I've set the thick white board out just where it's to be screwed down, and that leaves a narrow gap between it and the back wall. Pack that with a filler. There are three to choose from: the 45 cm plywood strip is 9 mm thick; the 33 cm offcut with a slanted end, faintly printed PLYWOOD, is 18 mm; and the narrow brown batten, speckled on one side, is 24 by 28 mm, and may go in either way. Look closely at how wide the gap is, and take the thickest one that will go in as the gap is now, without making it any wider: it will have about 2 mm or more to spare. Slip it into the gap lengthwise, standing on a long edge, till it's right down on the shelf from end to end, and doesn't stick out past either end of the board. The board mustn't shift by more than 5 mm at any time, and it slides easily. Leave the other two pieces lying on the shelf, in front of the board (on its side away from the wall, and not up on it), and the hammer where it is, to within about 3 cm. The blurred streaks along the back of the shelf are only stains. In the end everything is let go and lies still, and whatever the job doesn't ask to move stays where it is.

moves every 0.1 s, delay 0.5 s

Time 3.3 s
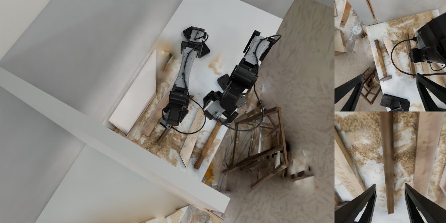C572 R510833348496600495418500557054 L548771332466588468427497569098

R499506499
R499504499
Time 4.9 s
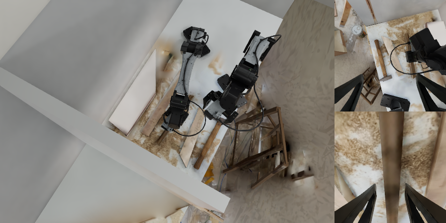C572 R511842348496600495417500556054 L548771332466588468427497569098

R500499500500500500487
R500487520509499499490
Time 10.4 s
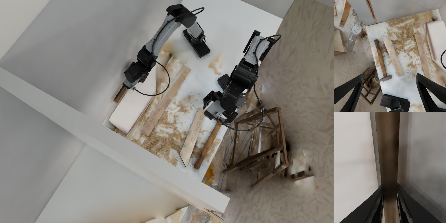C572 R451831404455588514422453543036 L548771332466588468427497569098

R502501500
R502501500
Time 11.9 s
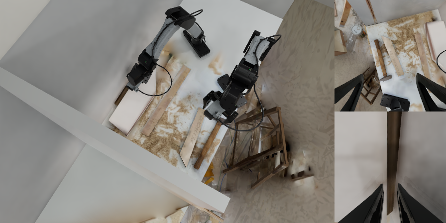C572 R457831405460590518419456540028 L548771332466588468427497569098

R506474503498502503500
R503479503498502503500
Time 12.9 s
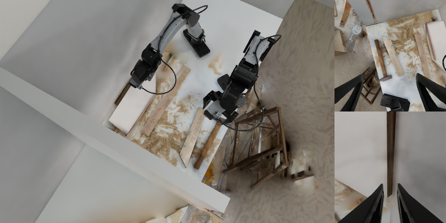C572 R462817402460590518420456541028 L548771332466588468427497569098

R500504500
R500504500
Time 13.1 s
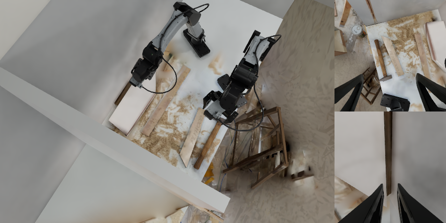C572 R462814402457589516422455542028 L548771332466588468427497569098

R500503500
R500503500
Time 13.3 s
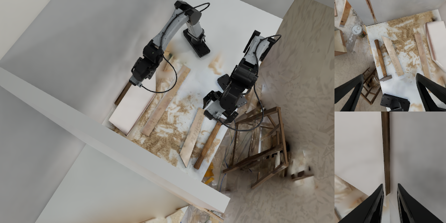C572 R462813402457589516422454543028 L548771332466588468427497569098

R500503500
R500503500
R500503500
R500503500
R500503500
R500503500
R500503500
R500503500
R500503500
R500503500
R500502500
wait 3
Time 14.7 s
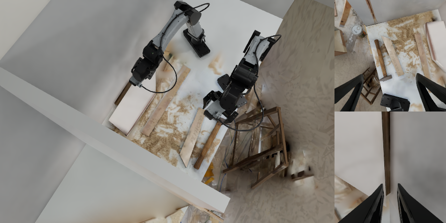C572 R462813402457589516422454542028 L548771332466588468427497569098

done
